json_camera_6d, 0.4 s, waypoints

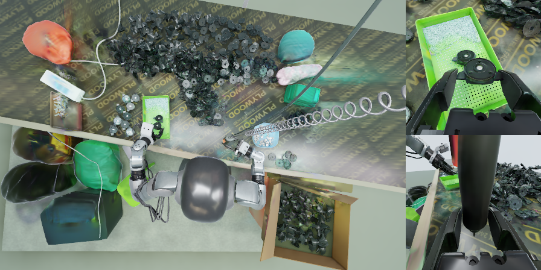R 115 25 737, -87 -46 17, 48 -88 7, 35. L -241 -41 774, 26 -64 72, 94 34 -4, 60. Camera 851, 0 -6 -100
{"right": {"position": [0.115, 0.025, 0.737], "rotation": [-0.112, -0.145, -0.983, 0.476, -0.876, 0.075], "gripper": 0.035}, "left": {"position": [-0.241, -0.041, 0.774], "rotation": [0.225, -0.690, -0.688, 0.938, 0.344, -0.037], "gripper": 0.060}}

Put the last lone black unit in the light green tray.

{"right": {"position": [0.115, 0.026, 0.736], "rotation": [-0.112, -0.138, -0.984, 0.476, -0.877, 0.068], "gripper": 0.000}, "left": {"position": [-0.257, -0.033, 0.824], "rotation": [0.221, -0.731, -0.646, 0.952, 0.305, -0.020], "gripper": 0.019}}
